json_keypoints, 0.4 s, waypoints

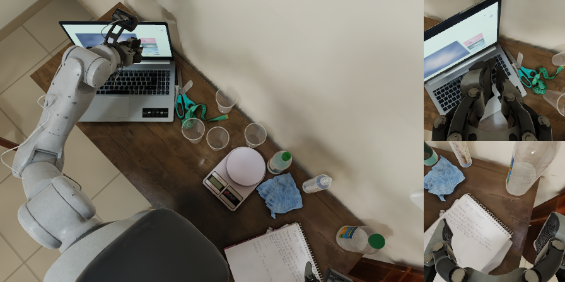R 354 -344 194, 77 22 -59, 29 -96 2, 121. L 430 527 283, 67 16 -72, 27 -96 3, 0. Camera 212 -5 1251, 17 17 -97, 70 -71 0
{"right": {"points": [261.3, -370.8, 265.5, 333.5, -276.7, 192.9, 374.9, -411.0, 196.0]}, "left": {"points": [348.7, 508.0, 369.2, 432.2, 517.8, 283.0, 426.8, 537.1, 282.3]}}

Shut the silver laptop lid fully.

{"left": {"points": [433.8, 632.3, 385.7, 494.7, 669.9, 288.9, 481.8, 685.2, 288.7]}}
